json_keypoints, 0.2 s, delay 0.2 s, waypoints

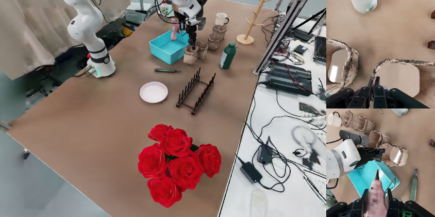R 486 -297 354, -17 55 -82, 41 -72 -56, 34. L 513 -110 123, 31 -1 -95, 12 -99 5, 5. Camera 826 -1098 776, -30 50 -81, 87 49 -2
{"right": {"points": [506.3, -362.8, 452.3, 475.2, -277.7, 369.2, 497.4, -316.4, 338.8]}, "left": {"points": [476.4, -108.9, 237.0, 514.9, -123.1, 123.6, 511.8, -97.8, 122.2]}}

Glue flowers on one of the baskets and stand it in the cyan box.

{"right": {"points": [506.3, -361.6, 452.0, 482.3, -289.3, 358.7, 490.7, -303.9, 347.5]}, "left": {"points": [480.5, -66.4, 253.9, 516.8, -99.3, 143.9, 520.1, -79.7, 141.0]}}
